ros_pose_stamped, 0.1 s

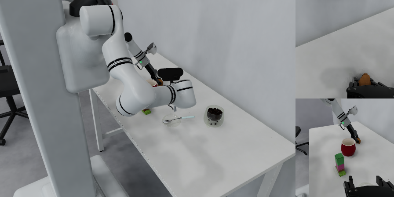R 278 -178 152, 33 71 -62, 91 -42 0, 62. L 482 150 24, 45 -37 -82, -63 -77 0, 31. Camera -294 -915 780, 45 70 -56, 84 -55 0
right_pose: {position: {x: 0.2784, y: -0.1775, z: 0.1521}, orientation: {x: -0.758, y: -0.484, z: -0.369, w: 0.236}}
right_gripper: {position: 0.0620}
left_pose: {position: {x: 0.4818, y: 0.1500, z: 0.0240}, orientation: {x: 0.898, y: -0.321, z: 0.285, w: 0.102}}
left_gripper: {position: 0.0311}

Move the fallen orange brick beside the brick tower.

right_pose: {position: {x: 0.2785, y: -0.1776, z: 0.1520}, orientation: {x: -0.758, y: -0.484, z: -0.369, w: 0.236}}
left_pose: {position: {x: 0.4789, y: 0.1533, z: 0.0266}, orientation: {x: 0.897, y: -0.322, z: 0.284, w: 0.102}}
left_gripper: {position: 0.0108}
